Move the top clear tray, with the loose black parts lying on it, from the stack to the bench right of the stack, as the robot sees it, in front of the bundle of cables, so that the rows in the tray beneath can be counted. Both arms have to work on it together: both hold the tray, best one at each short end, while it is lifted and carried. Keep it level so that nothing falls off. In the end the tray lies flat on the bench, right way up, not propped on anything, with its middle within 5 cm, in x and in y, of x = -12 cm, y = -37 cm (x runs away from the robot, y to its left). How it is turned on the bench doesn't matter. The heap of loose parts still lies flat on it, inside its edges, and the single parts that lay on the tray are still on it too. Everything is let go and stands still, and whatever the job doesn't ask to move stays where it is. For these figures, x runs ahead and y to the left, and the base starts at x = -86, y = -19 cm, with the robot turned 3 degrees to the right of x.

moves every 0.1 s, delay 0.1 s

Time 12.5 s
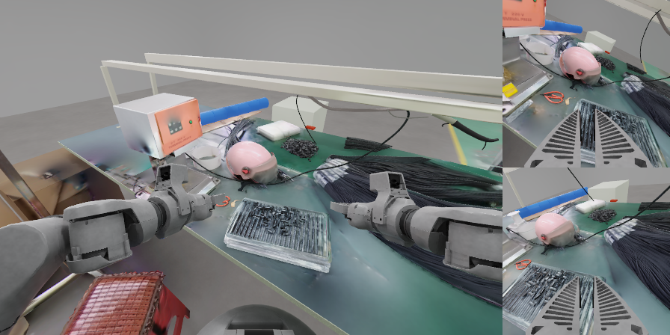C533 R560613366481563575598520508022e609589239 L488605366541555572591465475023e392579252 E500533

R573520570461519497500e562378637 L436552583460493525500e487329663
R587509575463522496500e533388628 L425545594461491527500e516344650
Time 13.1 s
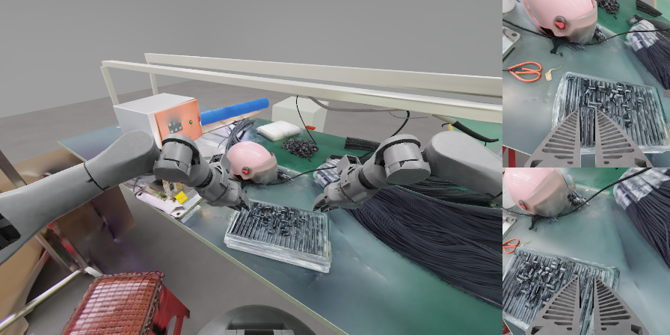C533 R560631379481589541597523495022e621565279 L493630380534588534593473477023e399548303 E500533

R550500524467518502500e480428576 L469501535470509517500e604408583
R538498512472515502500e479440561 L477501511473511514500e604427563
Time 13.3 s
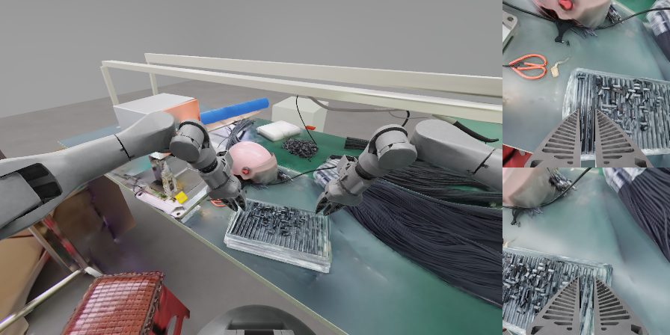C533 R564637379480595524596524485022e619558289 L491635385529594518594476476023e410539315 E500533

R528492507481511501500e485454541 L481499497479510510500e586445542
R516490505489507500500e491470524 L486499487484509507500e566463525
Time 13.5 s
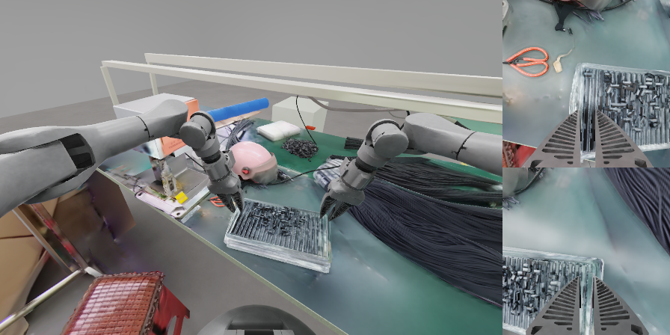C533 R570639377481598509594521474022e616551297 L487638384523597503594479474023e424530323 E500533

R502489507498502501500 L494494489492505503500e538477511
R495499498499500501500 L500498493497503501500
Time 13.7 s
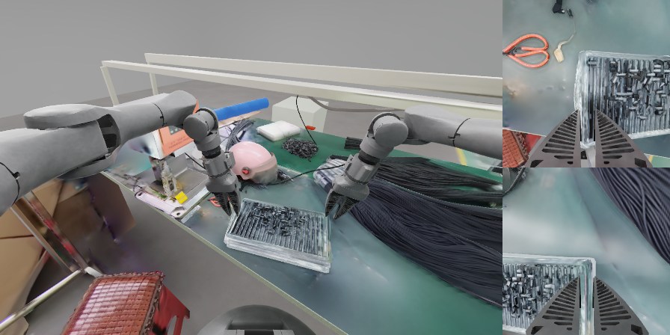C533 R571637379480598507594521471022e615547300 L485637381520598495593480471023e432525326 E500533

R498502496 L503498499
R500502498e501495501
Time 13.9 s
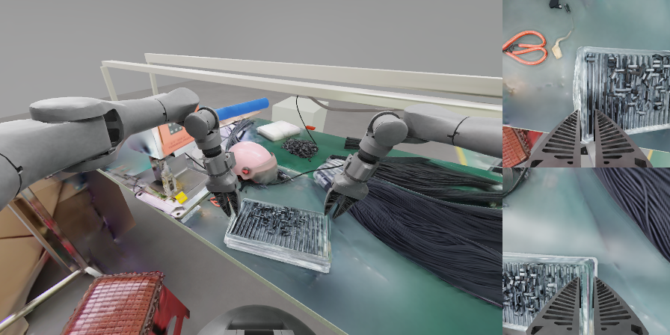C533 R570637378480598507594521471022e615546300 L485637380520598494593479470023e434524326 E500533

Re501494501
R499497503
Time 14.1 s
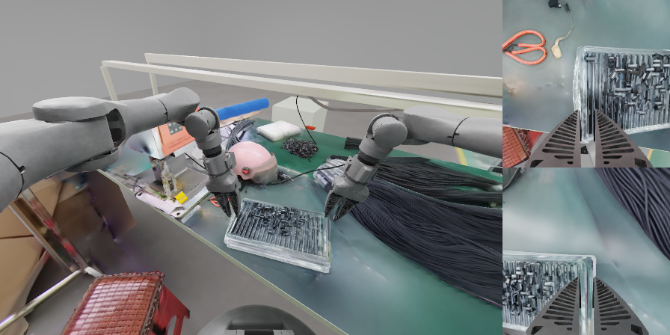C533 R571638378481598506594520471022e615546300 L486637380520598494593479470023e435524326 E500533

R498498502
hold
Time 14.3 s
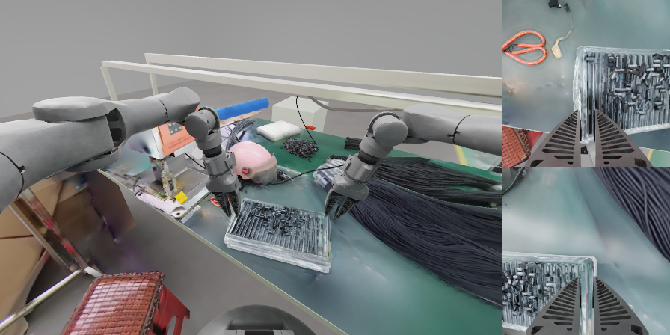C533 R571637378480598507594521471022e615545300 L486637380520598494593479470023e435524326 E500533

hold
hold
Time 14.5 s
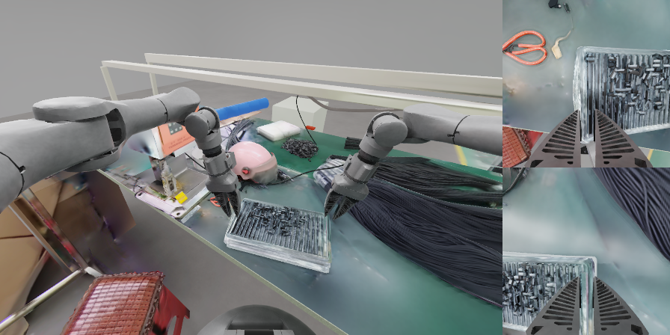C533 R570637378480598507593521471022e615545300 L486637380520598494593479470023e434524326 E500533

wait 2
R499505496 L499505495501499501500
R499509494500499501500 L498509491
R501511493 L497511490500497500500
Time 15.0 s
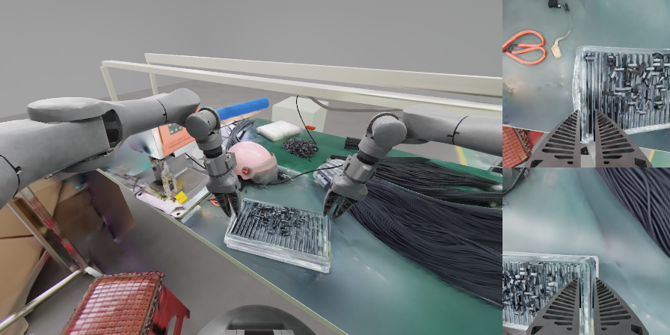C533 R569638378479598507593522471022e615546299 L485638379519598495593480470023e431525326 E500533

R503508495e502491500 L498508493e494493498
R502508497e501488502 L499508497e502491500
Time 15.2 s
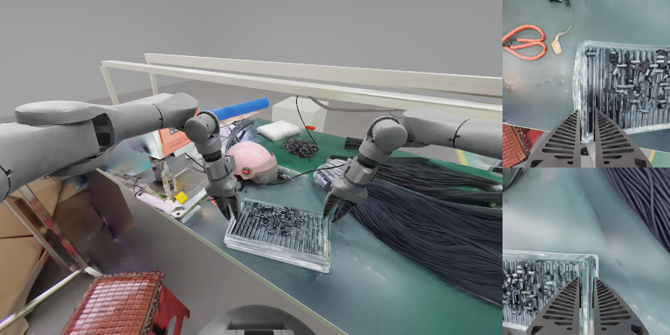C533 R569642374479598505593522471022e616545299 L484642376519598494594480472023e430524325 E500533

R501500507 L503501505
R501501505 L501504503
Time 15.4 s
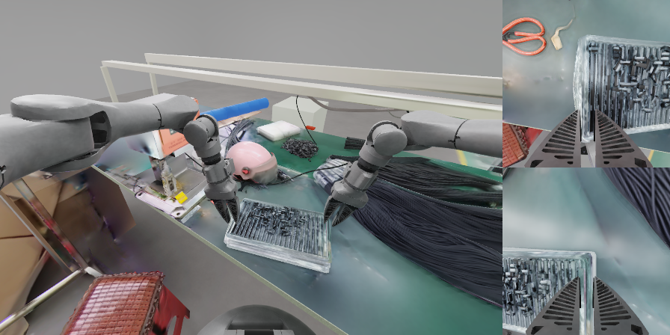C533 R569642376479597506593522472022e616544299 L485641377520598495594479472023e430523325 E500533

R502503502 L499505501
R503504501 L499505500
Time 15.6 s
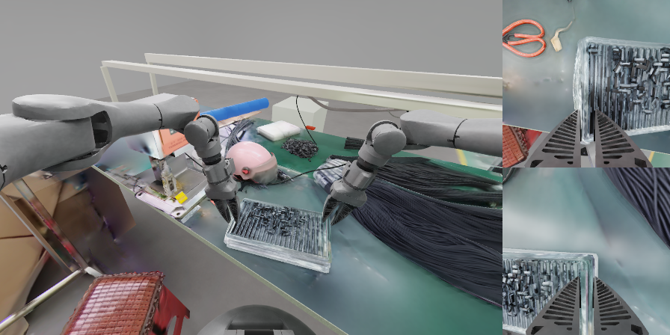C533 R569642376479597506593522472022e616543299 L485642377520598495594479472023e430523325 E500533

R503506500e499492503 L500506500e505496501
R503506499e499491503 L500506501e506494501
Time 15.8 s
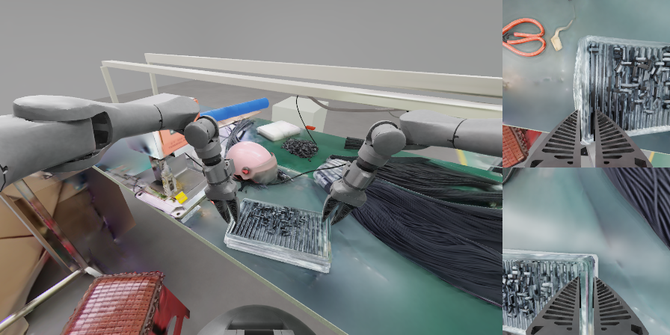C533 R569644375478597505593522471022e616542299 L485643376520598494594479472023e431523325 E500533

R502499505 L501502503
R502501503 L500502503
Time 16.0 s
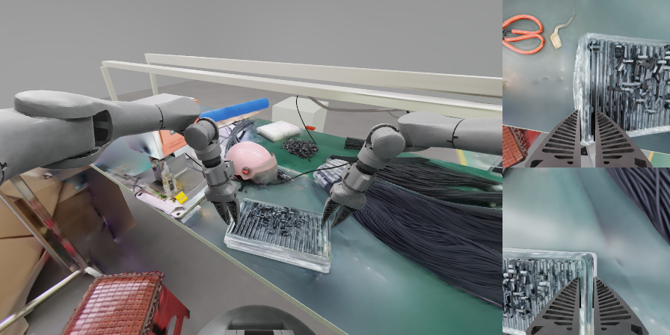C533 R569644376479597506593522472022e616541300 L485643377520598495594479472023e431522326 E500533

R503503502 L499503501
R503503501 L499504501
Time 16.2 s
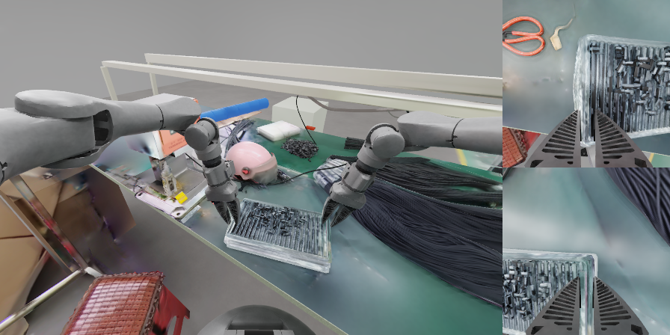C533 R569644376478597506593522472022e616541300 L485643377520598495594479472023e431522326 E500533

R503503500 L499504501
R503503500e499495503 L499503500e504496501
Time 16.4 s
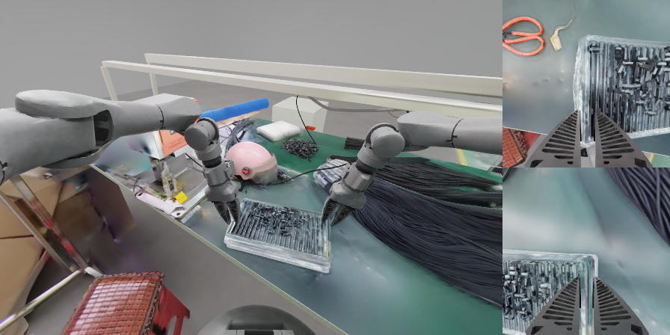C533 R569644376478597506593523472022e616541300 L485644377520598495594479472023e432522326 E500533

R503503500e499495503 L499503500e504495501
R503500500
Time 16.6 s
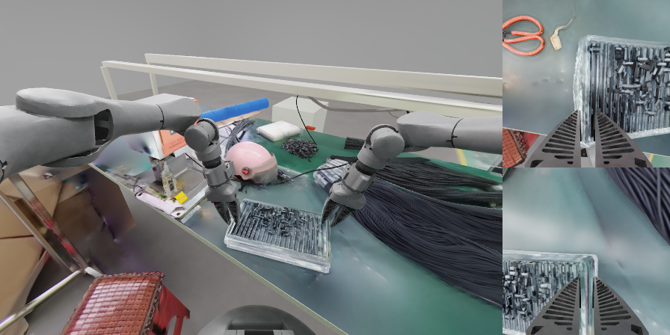C533 R569644376478597507593523472022e616540300 L485644377520598495594479472023e432521326 E500533

R503501500 L499502500
R503502500 L499503500
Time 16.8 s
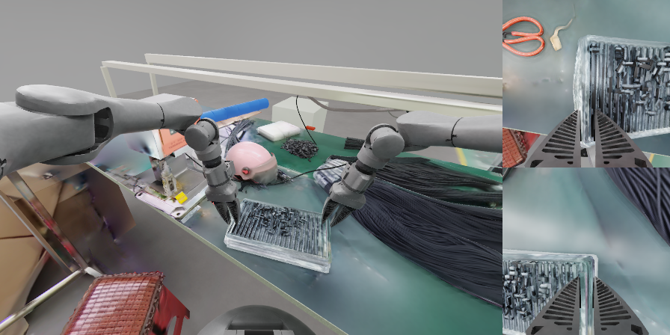C533 R569644377478597507593523472022e616540300 L485644377520598495594479472023e433521326 E500533

R503502499 L499503500
R503502499 L499503500
R503502500 L499503500
R503501500500499499493 L499502500500500501493
R503501499500499499493 L499502500500500501493
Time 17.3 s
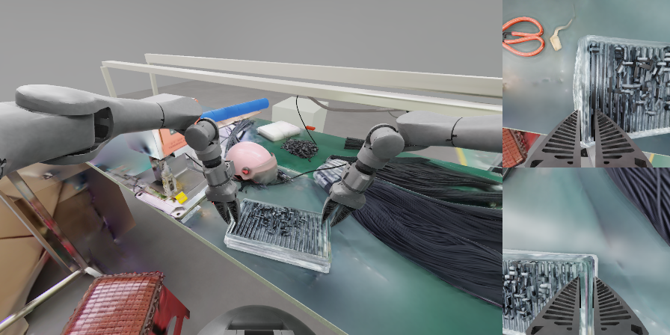C533 R569644377478597507593523472020e616540300 L486643377520598495594479472019e433520326 E500533

R504501499500499499481 L498502500500500501481
R504501499500500499481 L496503500500499501485
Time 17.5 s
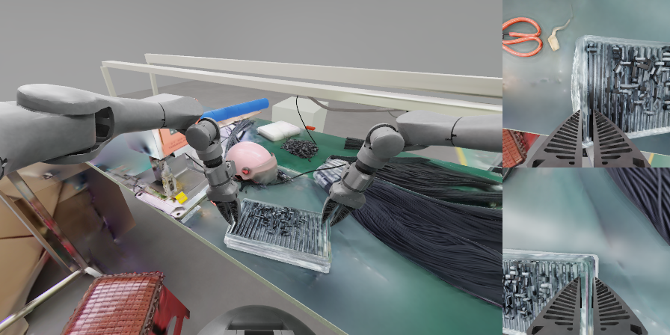C533 R570644376479598506594522472013e616540300 L485643377520598495594480471009e433520326 E500533

R501501500500500500488 L498502500500499500492
R501501500499500500489 L500502499500499500494
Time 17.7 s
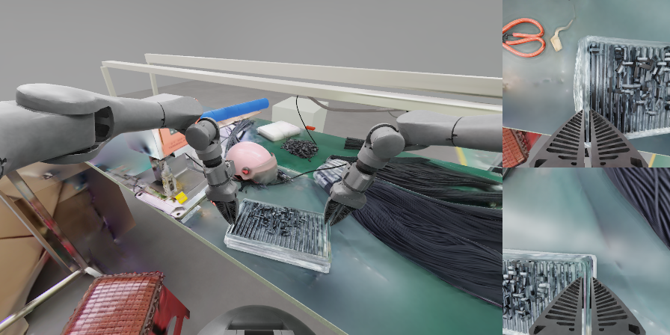C533 R570644376479598507594522473012e616540300 L485643378519598496594480471007e433520326 E500533

R500501500499500500489 L500503499499499500494
L500503499499500500494
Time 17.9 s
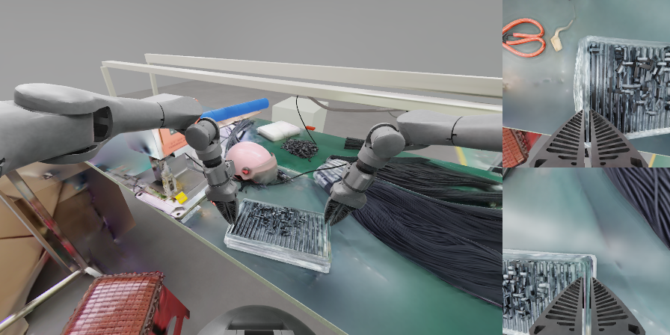C533 R570644377479598506594521472009e616540301 L485643378519598495594480472007e433520326 E500533

R499498499500500500492 L500499499
R499495499500500500492 L500496499
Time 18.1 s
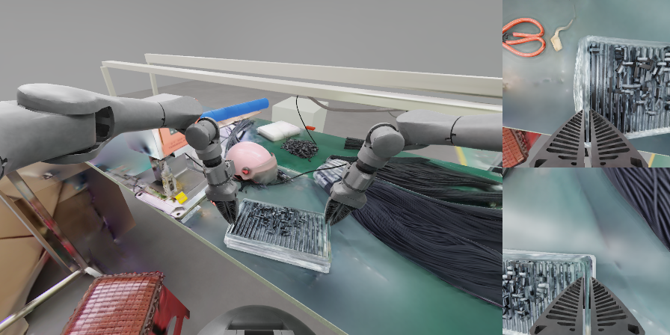C533 R570644377480598506594521472009e616540301 L485643378519598495594480472007e433520326 E500533

R499491500500500500492 L500493499
R499488501500500500494 L502489499
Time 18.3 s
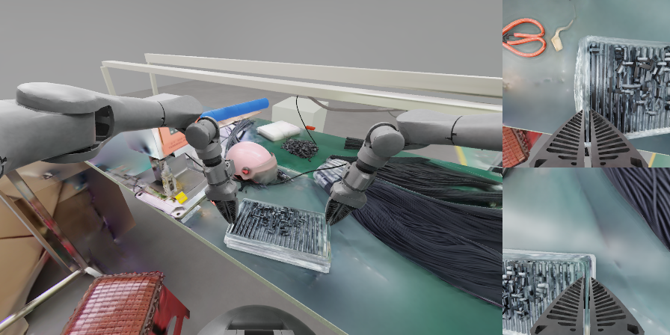C533 R570643376480598506594521472007e616539301 L485642377519598495594480471007e433519326 E500533

R499488501500500501494 L502489499e501487499
R499489501501500501494e502487500 L502491499e502487499
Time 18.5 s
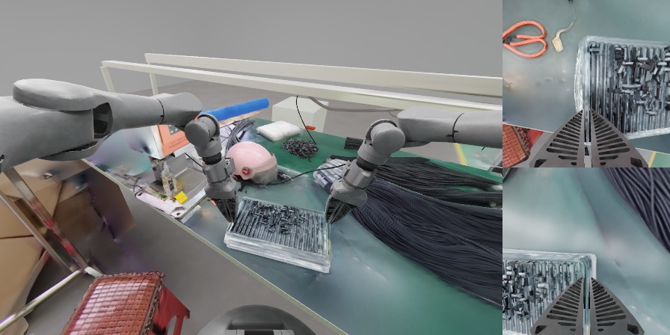C533 R570641376480598505594521472007e616538300 L484640377519598494594480472007e433518326 E500533

R500493502e502489500 L503493501
R500492505 L504496502
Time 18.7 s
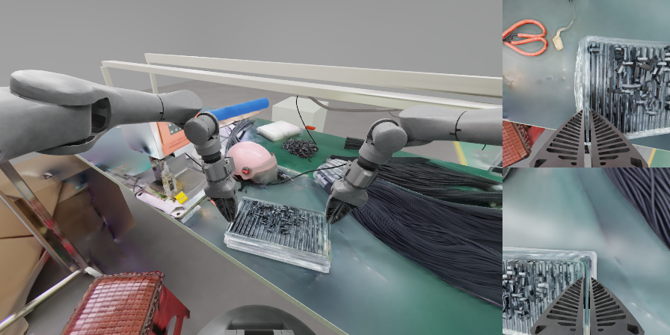C533 R570640375479598505594522472007e617537300 L484639377519598494594481471007e434516326 E500533

R500496503 L502499501
R500497503 L503499500
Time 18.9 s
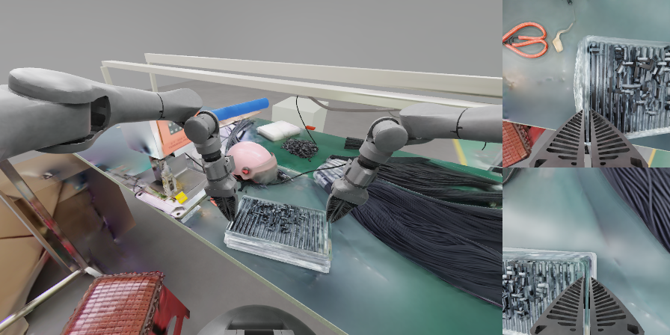C533 R570640376479598506594521472007e617536300 L484639377519598495594481471007e434516326 E500533

R499497503 L503499500
R499497502 L503499500
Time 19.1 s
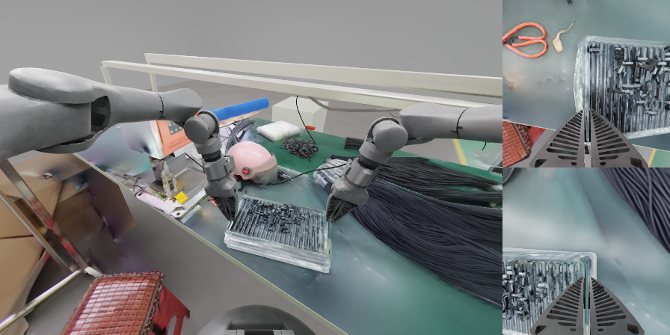C533 R570640376479598506594521472007e617536300 L484639377519598495594481471007e434516326 E500533

R500498502 L502500500
R499498502
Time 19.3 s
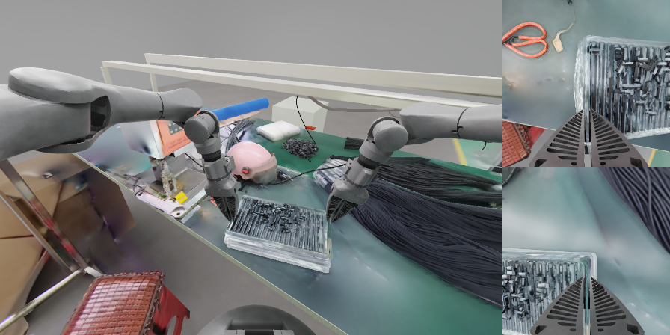C533 R570639376480598506594521472007e617536300 L484639377519598495594481471007e434516326 E500533

R499499501
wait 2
B498497497
B495494494
B491490491
B488487490
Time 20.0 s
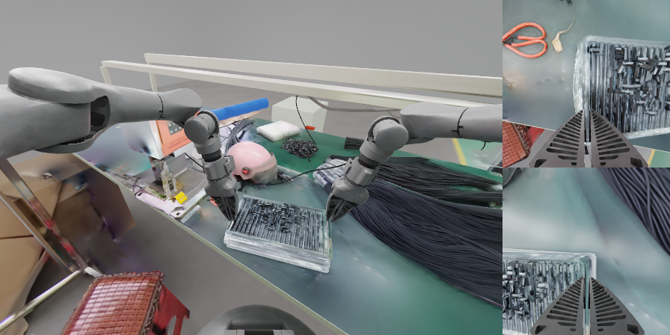C533 R570639376480598506594521472007e617536300 L485639377519598495594480472007e434516325 E500533

B486486489
B485485489
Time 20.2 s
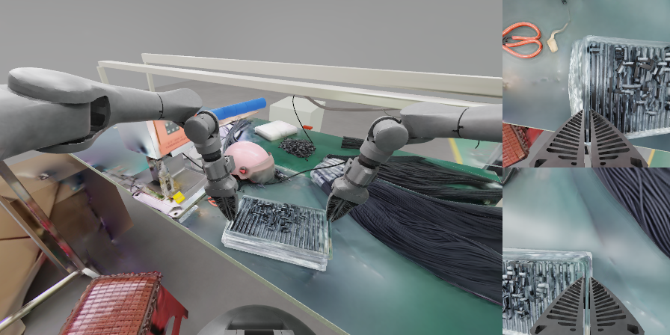C533 R570639376480598506594521472007e617536300 L485639377519598495594480472007e434516325 E500533

B485485489
B485484489
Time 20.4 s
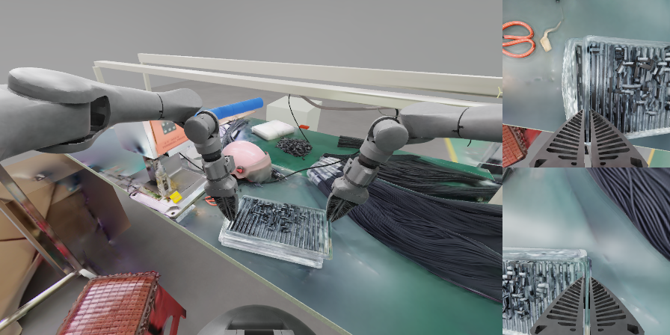C533 R570639376480598506594521472007e617536300 L485639377519598495594480472007e434516325 E500533

B485484490
B485484489
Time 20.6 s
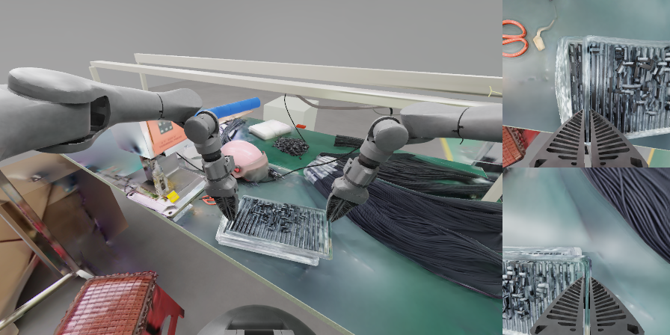C533 R570639376480598506594521472007e617536300 L485639377519598495594480472007e434516325 E500533

B485484489
B485485489
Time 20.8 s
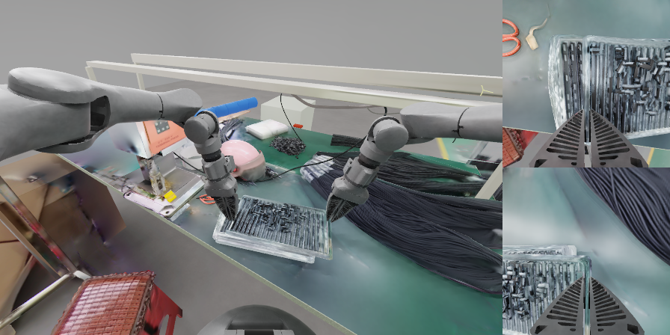C533 R570639376480598506594521472007e617536300 L485639377519598495594480472007e434516325 E500533

B485485489
B485485489
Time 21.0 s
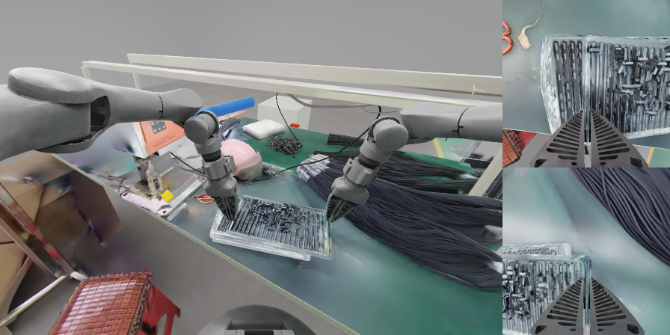C533 R570639376480598506594521472007e617536300 L485639377519598495594480472007e434516325 E500533

B485485490
B485484490
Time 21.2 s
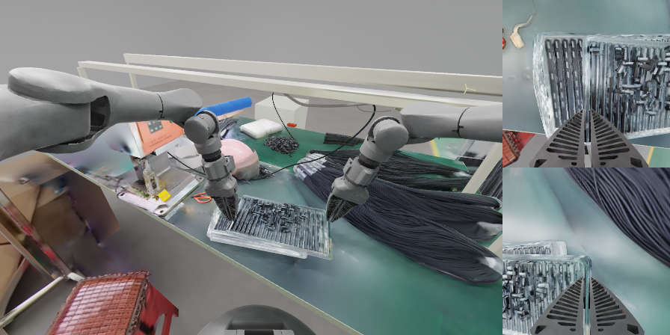C533 R570639376480598506594521472007e617536300 L485639377519598495594480472007e434516325 E500533

B485484489
B485484489
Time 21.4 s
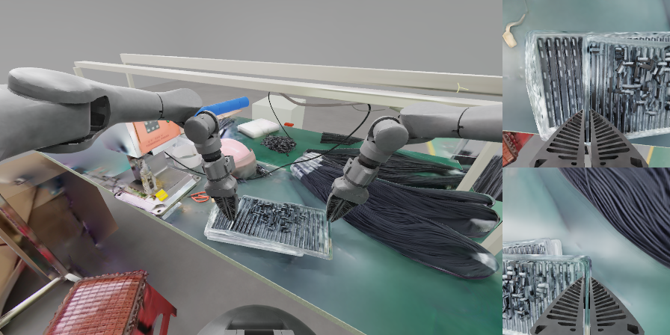C533 R570639376480598506594521472007e617536300 L485639377519598495594480472007e434516326 E500533

B485484489
B484485489
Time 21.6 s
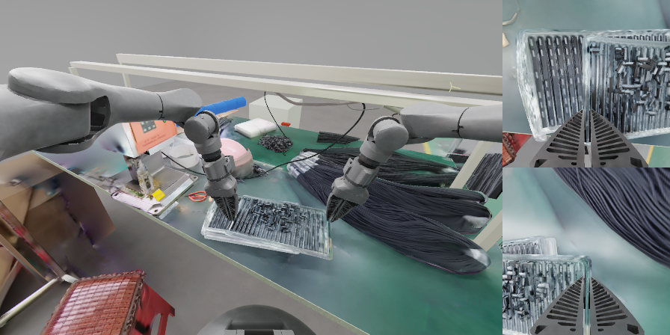C533 R570639376480598506594521472007e617536300 L485639377519598495594480472007e434516325 E500533

B484485489
B484485490
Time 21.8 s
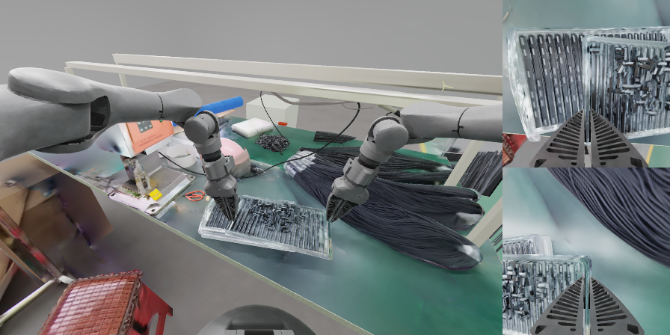C533 R570639376480598506594521472007e617536300 L485639377519598495594480472007e434516325 E500533

B485485490
B485484490
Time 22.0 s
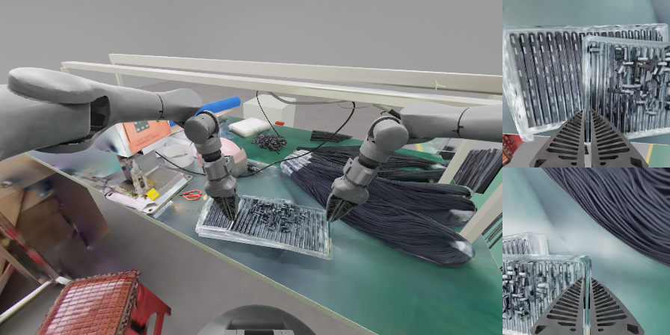C533 R570639376480598506594521472007e617536300 L485639377519598495594480472007e434516326 E500533

B485484489
B485484489
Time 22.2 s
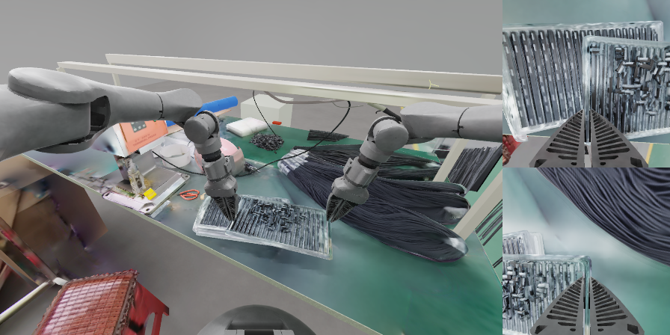C533 R570639376480598506594521472007e617536300 L485639377519598495594480472007e434516325 E500533

B485484489
B485484489
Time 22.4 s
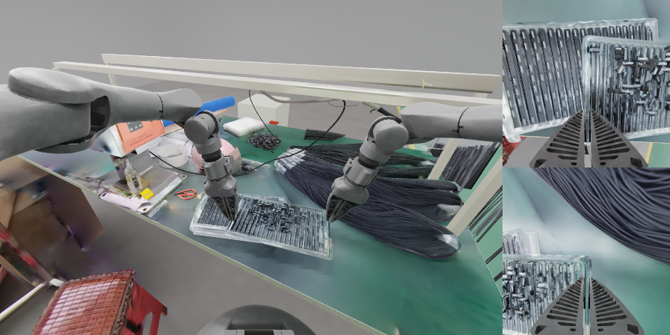C533 R570639376480598506594521472007e617536300 L485639377519598495594480472007e434516325 E500533

B485485489
B485485489
